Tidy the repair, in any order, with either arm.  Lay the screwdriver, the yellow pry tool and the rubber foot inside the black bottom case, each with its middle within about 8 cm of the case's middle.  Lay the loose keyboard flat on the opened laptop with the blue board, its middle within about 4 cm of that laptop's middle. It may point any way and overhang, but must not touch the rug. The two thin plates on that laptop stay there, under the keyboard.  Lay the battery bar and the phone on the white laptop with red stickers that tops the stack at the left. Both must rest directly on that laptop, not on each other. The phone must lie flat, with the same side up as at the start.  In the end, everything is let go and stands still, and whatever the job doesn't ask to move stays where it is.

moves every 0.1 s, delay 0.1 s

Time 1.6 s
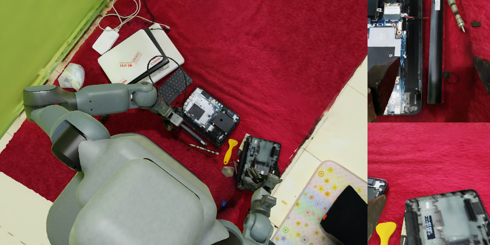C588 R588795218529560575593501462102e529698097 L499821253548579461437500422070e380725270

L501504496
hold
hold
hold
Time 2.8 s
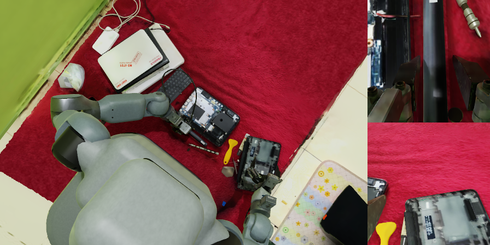C588 R588795218529560575593501462102e529698097 L508844246547578460436499423032e395738265

L501505499
hold
hold
hold
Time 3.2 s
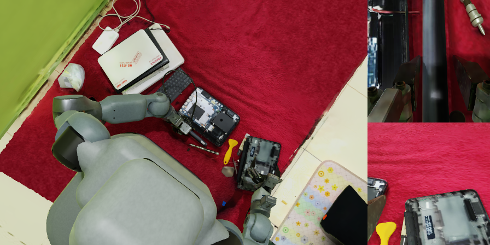C588 R588795218529560575593501462102e529698097 L508845246547579460436499423032e396739264

L500500500500500500477
L500500500500500500477
L500500500500500500484
L500500500500500500487
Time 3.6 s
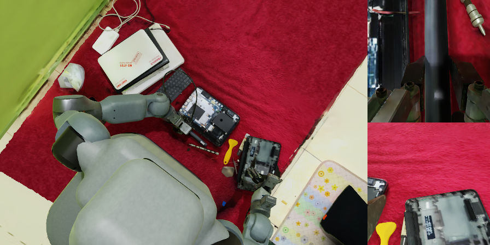C588 R588795218529560575593501462102e529698097 L508845246547579460436499423023e395739265

L500500500500500500487
L500500500500500500487
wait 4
L500489500
L500477500
L497457504500499500490
L494443508500497500490
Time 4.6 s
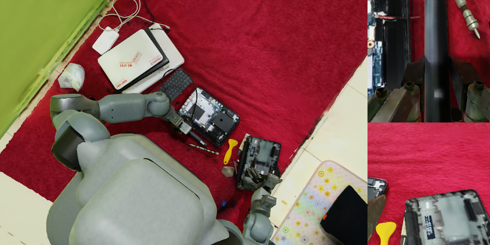C588 R588795218529560575593501462102e529698097 L507839247546579460436499423023e393736265

L483446524502489502490
L473455535503482505490
L461470544503478506490
L461477547503477504490
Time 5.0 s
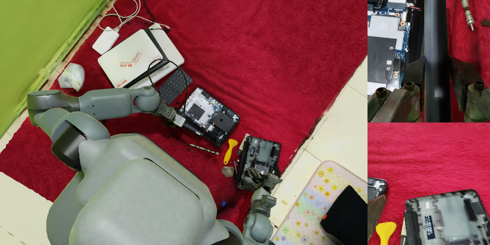C588 R588795218529560575593501462102e529698097 L497820261549583474456498410023e377724265

L456484549503475504490
L456484549503475503490
L455484549503475502490
L455484550503475501490
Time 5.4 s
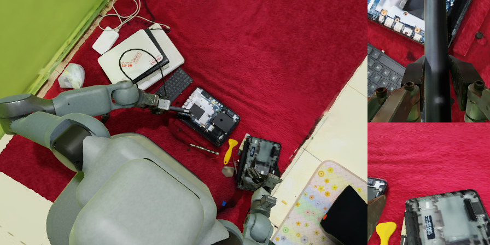C588 R588795218529560575593501462102e529698097 L482815279551586493486500401023e365712259

L454485550503475499490
L454485551503475498490
L454485551502475497490
L454485552503475495490
